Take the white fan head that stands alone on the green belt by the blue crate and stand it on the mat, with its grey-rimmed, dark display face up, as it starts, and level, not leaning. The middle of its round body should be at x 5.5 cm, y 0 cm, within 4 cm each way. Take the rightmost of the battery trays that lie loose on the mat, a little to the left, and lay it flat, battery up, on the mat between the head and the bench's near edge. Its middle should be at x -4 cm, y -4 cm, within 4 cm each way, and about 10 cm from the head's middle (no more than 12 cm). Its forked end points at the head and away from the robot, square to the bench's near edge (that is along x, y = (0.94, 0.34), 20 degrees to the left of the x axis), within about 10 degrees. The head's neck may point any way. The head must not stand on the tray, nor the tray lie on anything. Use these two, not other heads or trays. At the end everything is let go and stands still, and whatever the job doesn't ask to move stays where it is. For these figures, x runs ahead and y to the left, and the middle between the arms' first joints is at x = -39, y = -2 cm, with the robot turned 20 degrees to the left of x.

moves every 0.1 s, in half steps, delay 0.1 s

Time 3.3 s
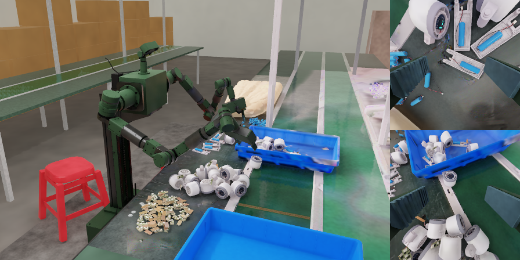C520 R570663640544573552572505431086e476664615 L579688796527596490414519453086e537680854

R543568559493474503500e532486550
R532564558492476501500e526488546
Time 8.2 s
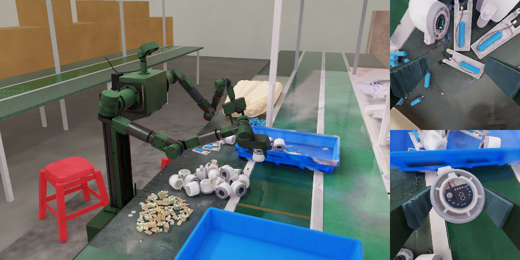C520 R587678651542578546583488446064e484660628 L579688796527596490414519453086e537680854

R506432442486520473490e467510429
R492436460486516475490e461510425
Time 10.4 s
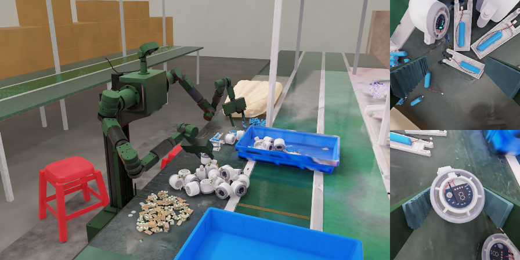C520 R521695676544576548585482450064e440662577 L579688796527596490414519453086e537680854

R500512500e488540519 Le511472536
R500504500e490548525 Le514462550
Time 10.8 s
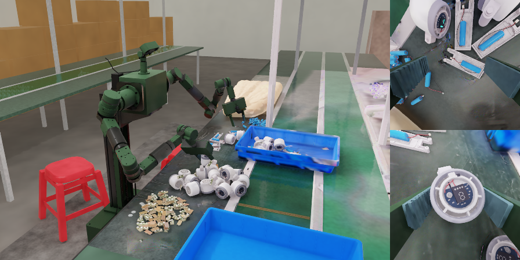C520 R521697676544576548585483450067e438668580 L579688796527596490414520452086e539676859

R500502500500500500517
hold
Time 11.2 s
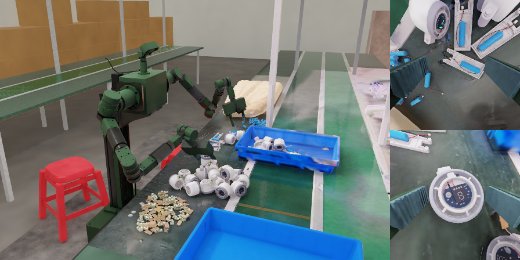C520 R521697676544575548585483449087e438669581 L579688796527596490414519452086e539676859

R484472480 L487472481501496504500
R469444462 L472442466502494506500
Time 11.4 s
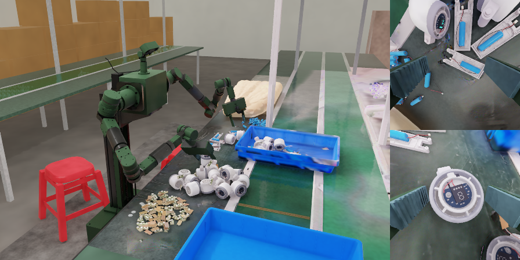C520 R520696675544576549585483450087e437668580 L578687795527596491415519451086e540675858

R469432445e468494482 L461432448502494506500e556440443
R472428436e467500487 L452432439502492506500e559428442
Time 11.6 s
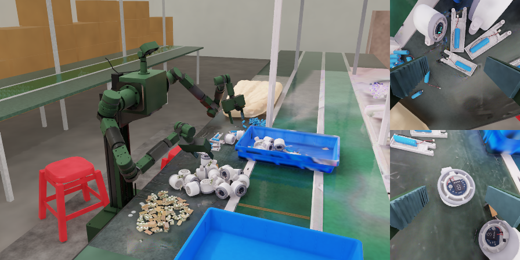C520 R517689671545575549585482450087e434666577 L575681791525597492416517449086e545671852

R480430429 L449432438505494507500
R488436421 L448436434503494507500
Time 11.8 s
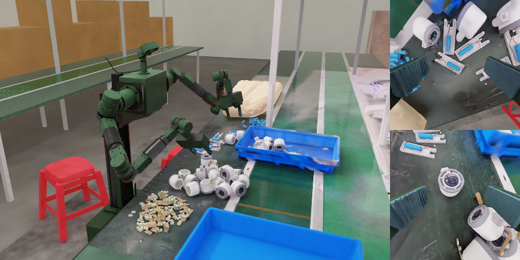C520 R514682664544575549585483450087e431665575 L569674784522597494417515446086e551663845

R491436420e478490487 L450436433502492506500e547400448
R491434420e485500495 L448438436505494507500e538400443
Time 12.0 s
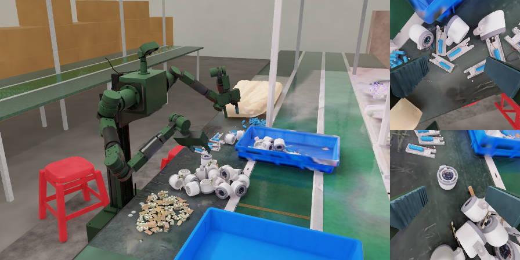C520 R513674655545575548585482450087e428663573 L563667777519598495418513444086e556654838

R490436423 L451436437505494507500
R491436420 L448436434502492506500
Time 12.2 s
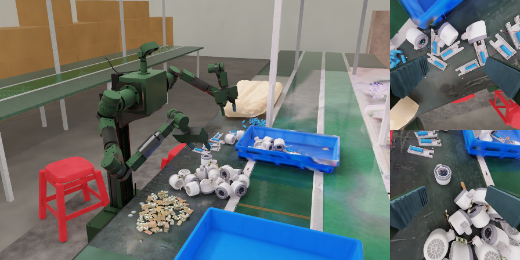C520 R512668647544575549585483450087e426662572 L557660770516599497420512441086e560644831

R496462455e499496498 L468464461e510446464
R498492490e507512508 L492490490e504476500
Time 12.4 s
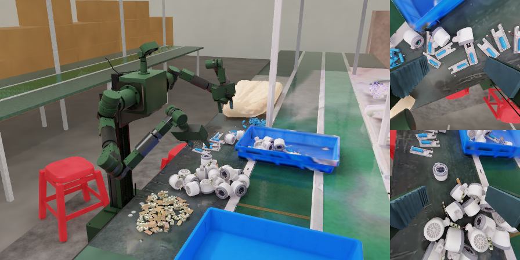C520 R511661639545575548584482449087e425659570 L552655764515599498421510440086e561638824

hold
hold
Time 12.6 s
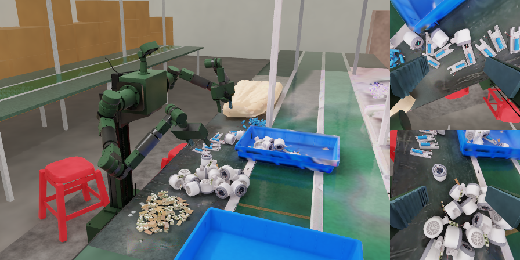C520 R511660639545575549584483449087e425660571 L552654763515599498421510440086e562636823

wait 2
L492522478500496506500e495516481
L464576420503486518500e477560427
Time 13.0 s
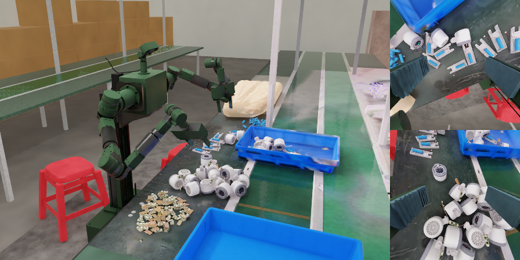C520 R511660639545575549584483449087e425660571 L552655762514599498421510439086e561637822

L417636358509476529500e449604370
L369668327512472532500e413626336
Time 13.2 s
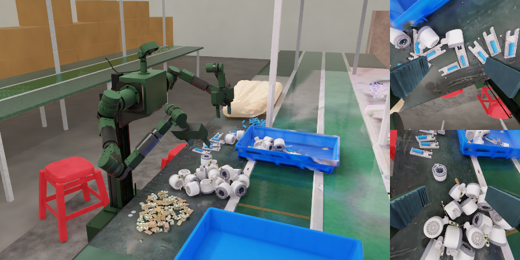C520 R511661639545575549584483449087e425660571 L547665752505600501426505433086e558644813

L343662332514472527500e387618341
L342630363511476519500e386592367
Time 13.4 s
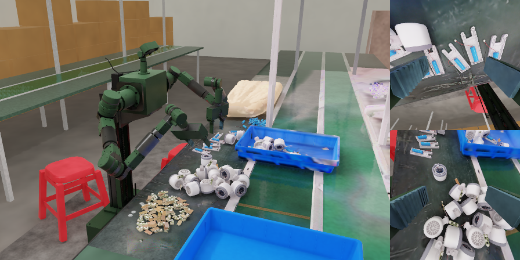C520 R511661639545575549584483449087e425660571 L532683733494600506434500425086e548657796

L389576415506486511500e419554419
L454526468504496505500e467520468
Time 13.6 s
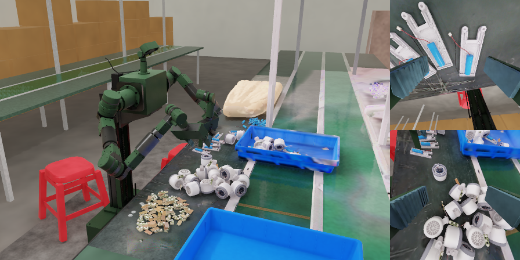C520 R511661639545575549584483449087e425660571 L516695720487599509439499420086e538665784

L492504495
hold
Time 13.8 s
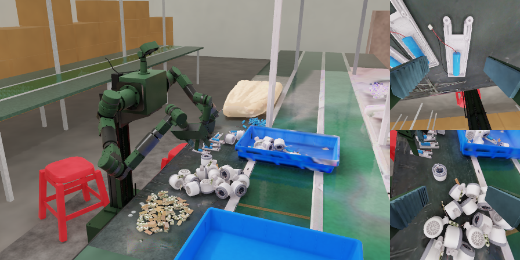C520 R511661639545575549584483449087e425660571 L513697718486599510440499420086e535667781

hold
hold
L501504497500500500467
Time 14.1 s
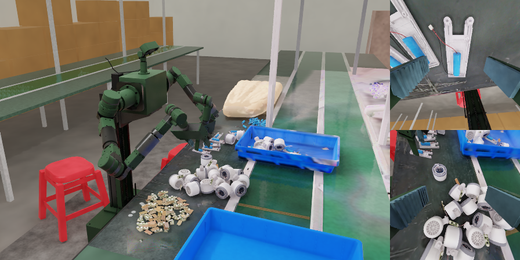C520 R511661639545575549584483449087e425660571 L513697718486598510440499420086e535667781

L502506493498502501467
L502506493498502501483
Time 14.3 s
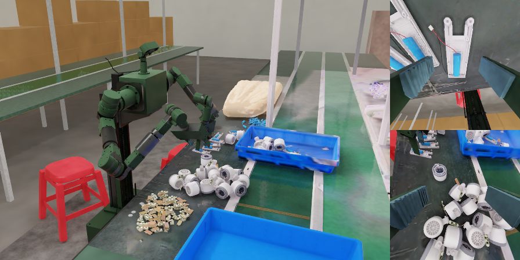C520 R511661639545575549584483449087e425660571 L513698717486598510440499420064e535667781

L502506495e511486502
L500514496e510490505
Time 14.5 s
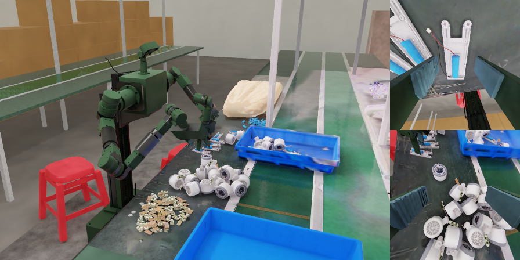C520 R511661639545575549584483449087e425660571 L514698716486599509440498420055e535667781

L503520497
L501520497
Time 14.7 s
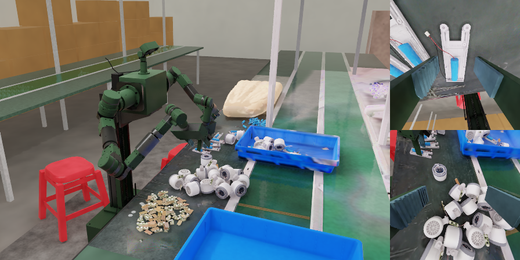C520 R511661639545575549584483449087e425660571 L514700716486599509440498420054e536666782

L501518497
L499512498
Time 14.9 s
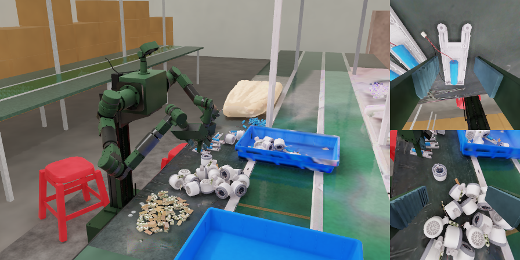C520 R511661639545575549584483449087e425660571 L514702715486599509440498420054e536667782

L500504500
L500500500500500500460
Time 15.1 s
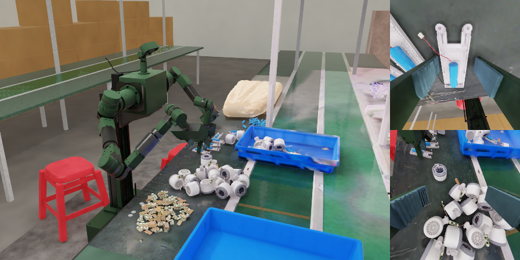C520 R511661639545575549584483449087e425660571 L514703715486599509440499420054e536667782

L500500500500500500460
L500500500500500500462
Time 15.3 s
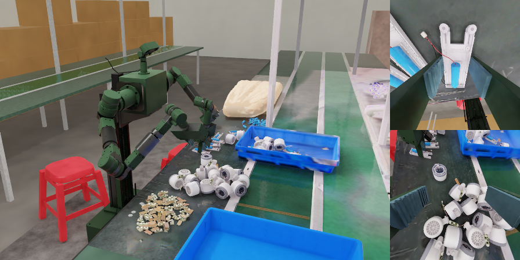C520 R511661639545575549584483449087e425660571 L514703715486599509440499420039e536667782

L500500500500500500462
L500500500500500500462
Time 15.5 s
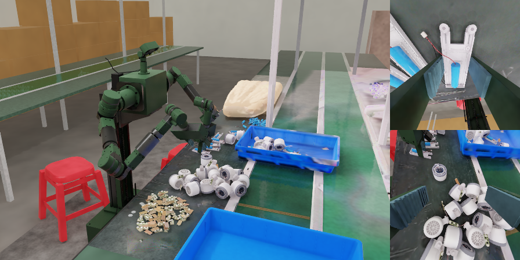C520 R511661639545575549584483449087e425660571 L514703715486599509440499420038e536667782

L495488498
L492474495
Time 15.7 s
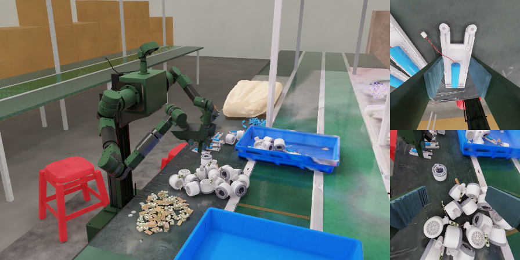C520 R511661639545575549584483449087e425660571 L514703715486599509440499420038e536667782

L484470491
L475470486
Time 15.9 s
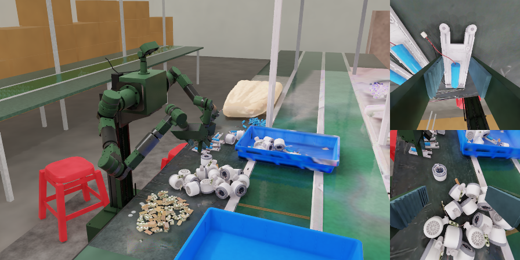C520 R511661639545575549584483449087e425660571 L513701715486599510441500420038e535666781

L468470482
L462468478
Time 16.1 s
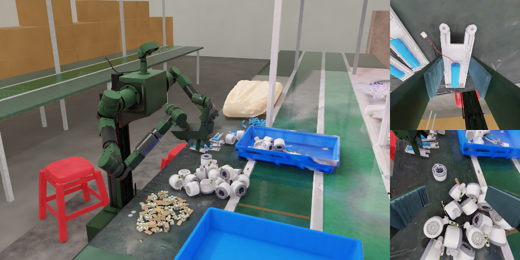C520 R511661639545575549584483449087e425660571 L510697713486599510441499419038e534665778

L475482486
L492494496e505486496
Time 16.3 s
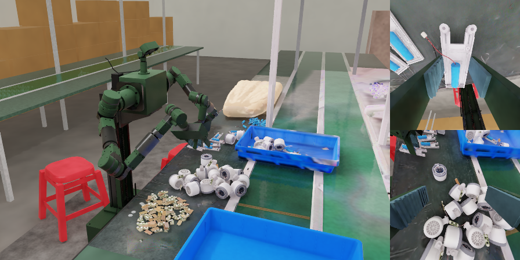C520 R511661639545575549584483449087e425660571 L506694711486599509440499420038e533663775

Le510488503
hold
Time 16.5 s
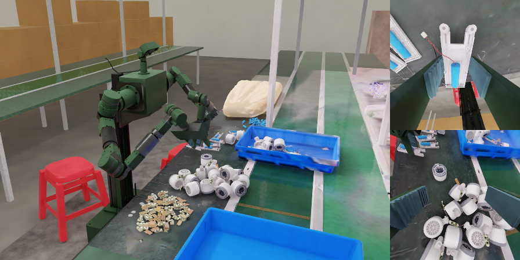C520 R511661639545575549584483449087e425660571 L505693710486599509440498420038e533662774

hold
hold
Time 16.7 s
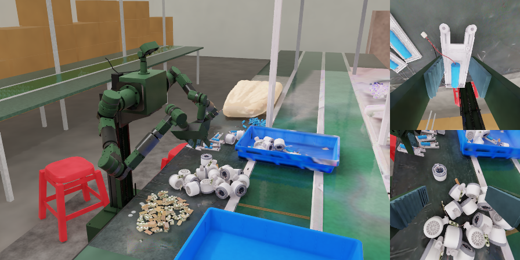C520 R511661639545575549584483449087e425660571 L506693711486599509440498420038e533662774

L495504487500496500490e497494491
L484512452501486502490e485486471
L471520417501474502490e470476449
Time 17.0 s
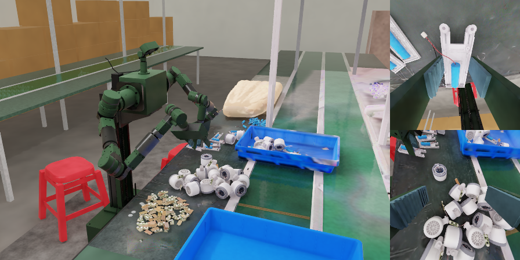C520 R511661639545575549584483449087e425660571 L505694708485598509443499418038e532661773

L463524396500468500490e460468438
L466524397500468500490e458466439
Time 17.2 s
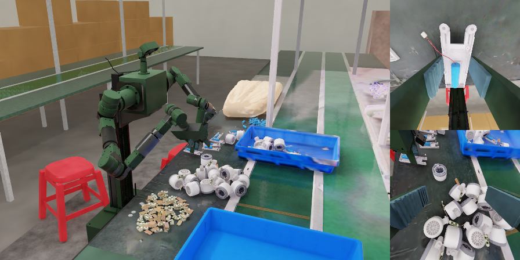C520 R511661639545575549584483449087e425660571 L501697698483598508453499412038e529658767

L473520416499474498490e462470450
L482512447499484498490e475480469
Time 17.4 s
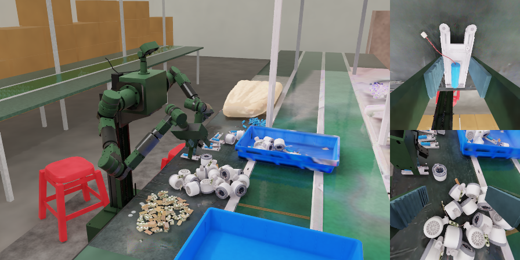C520 R511661639545575549584483449087e425660571 L498700688483598506463499407038e525655761

L492502479e489492487
L499500496
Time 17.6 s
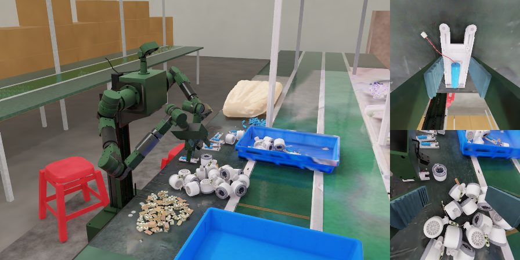C520 R511661639545575549584483449087e425660571 L496701683483598505467499405038e522653758

hold
hold
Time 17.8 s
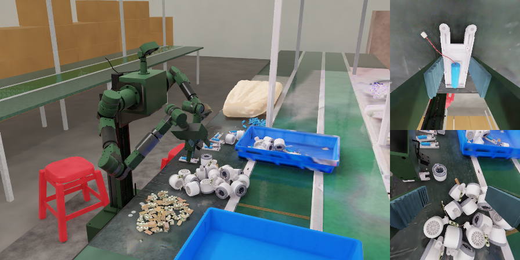C520 R511661639545575549584483449087e425660571 L497701683483598505468499405038e522653758

hold
L500506500
L502512499
L502508499e480526499
Le478526498
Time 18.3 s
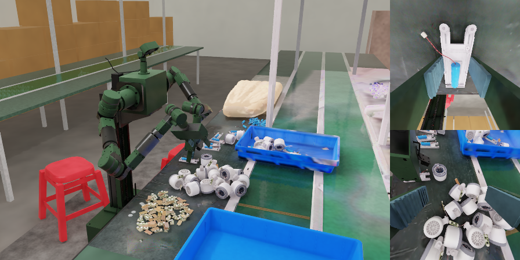C520 R511661639545575549584483449087e425660571 L497702683484599505468499405038e521654758

L496502500500500500524
L498500501500500500524
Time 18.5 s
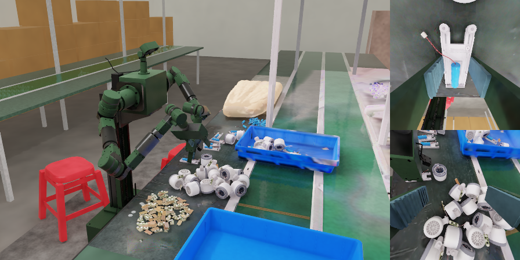C520 R511661639545575549584483449087e425660571 L498703683484599505468499405041e520656758

L500500500500500500518
hold
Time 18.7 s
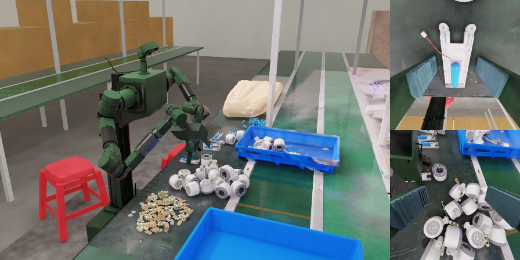C520 R511661639545575549584483449087e425660571 L498703683484599505468499405061e520656758

hold
hold
L500478500500500500511
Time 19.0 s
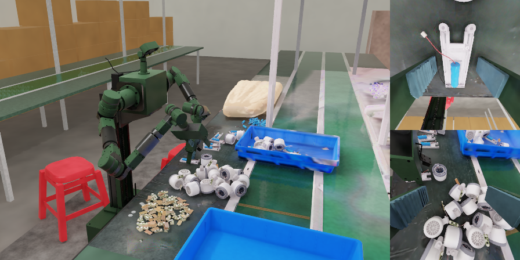C520 R511661639545575549584483449087e425660571 L498703683484599505468499405062e520656758

L500456500500500500511
L506432517500500500516
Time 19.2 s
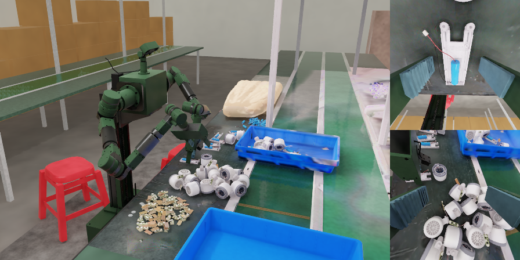C520 R511661639545575549584483449087e425660571 L497700683484599505468500405071e521654757

L513416534500500500513
L521422556
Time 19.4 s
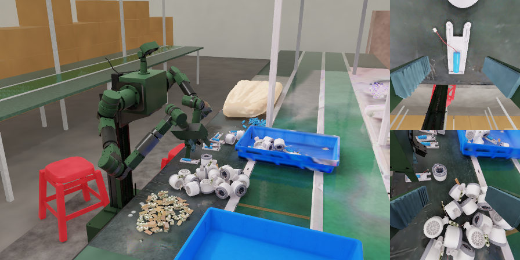C520 R511661639545575549584483449087e425660571 L497691685484599505468499405084e523651758

L531432576
L533436584
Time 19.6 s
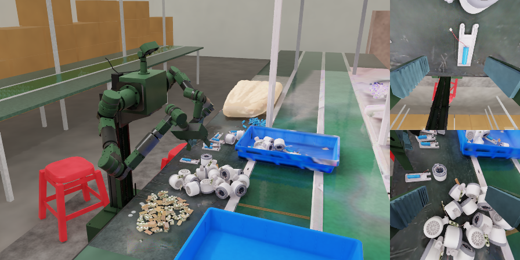C520 R511661639545575549584483449087e425660571 L500683692483599505468499405086e527650760

L534438585
L531446578e563466555
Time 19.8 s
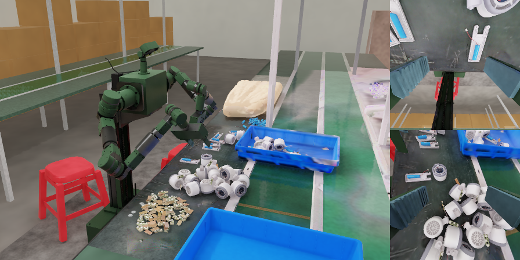C520 R511661639545575549584483449087e425660571 L503676702483598505468499405086e532649765

L529452572e567454558
L521472539
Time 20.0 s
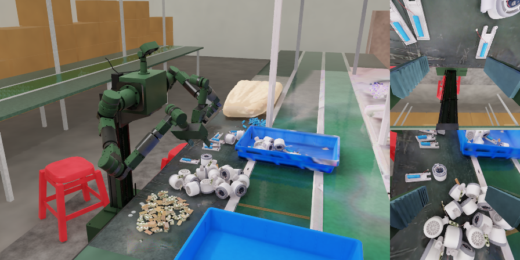C520 R511661639545575549584483449087e425660571 L506670710483598504468499405086e538647771

L507494508
hold
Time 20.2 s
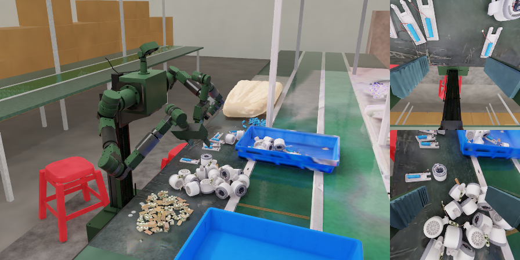C520 R511661639545575549584483449087e425660571 L508668713483598505468499405086e541644774

hold
hold
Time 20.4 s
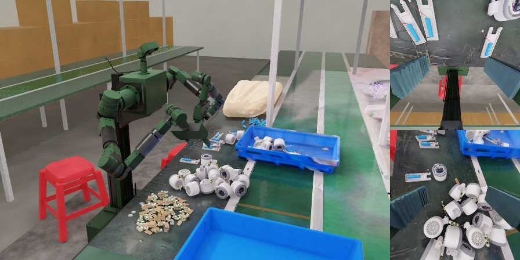C520 R511661639545575549584483449087e425660571 L508668713483598505468499405086e541644774

hold
hold
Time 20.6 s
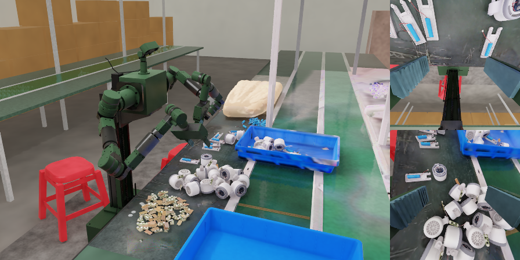C520 R511661639545575549584483449087e425660571 L508668713483598505468499405086e541644774

hold
hold
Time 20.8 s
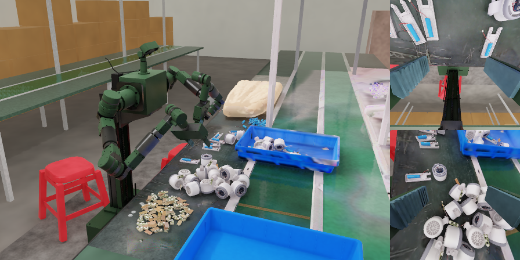C520 R511661639545575549584483449087e425660571 L508668713483598505468499405086e541644774

hold
hold
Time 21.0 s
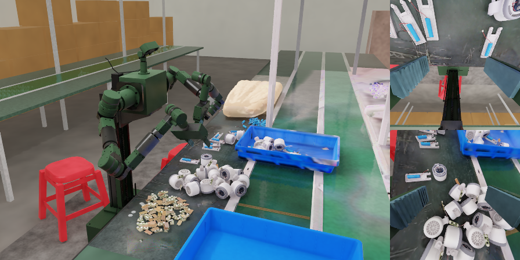C520 R511661639545575549584483449087e425660571 L508668713483598505468499405086e541644774

hold
hold
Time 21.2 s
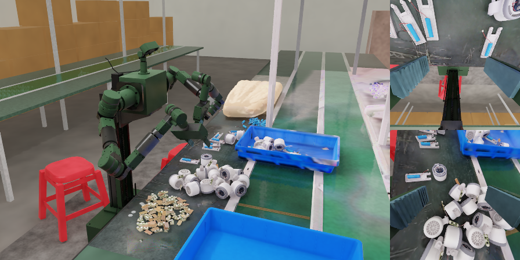C520 R511661639545575549584483449087e425660571 L508668713483598505468499405086e541644774

hold
hold
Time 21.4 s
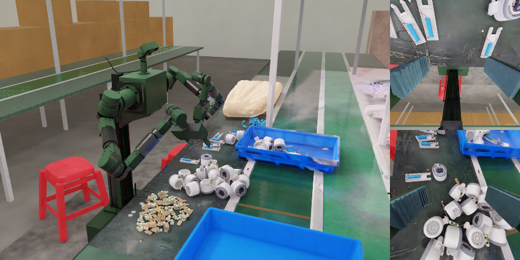C520 R511661639545575549584483449087e425660571 L508668713483598505468499405086e541644774

done
